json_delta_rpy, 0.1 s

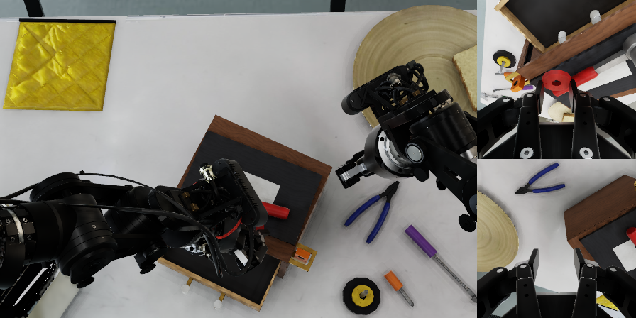R 431 -183 212, 22 13 -97, -48 88 1, 47. L 351 -25 181, 20 -45 -87, 89 45 -3, 33. Camera 101 5 1175, 33 -1 -94, -3 -100 0

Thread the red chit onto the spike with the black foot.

{"right": {"position": {"x": -1.1, "y": 0.1, "z": -1.2}, "rotation": {"roll": 0.1, "pitch": 0.2, "yaw": -0.1}, "grip": 0.54}, "left": {"position": {"x": 10.1, "y": -6.4, "z": 2.7}, "grip": 0.00}}
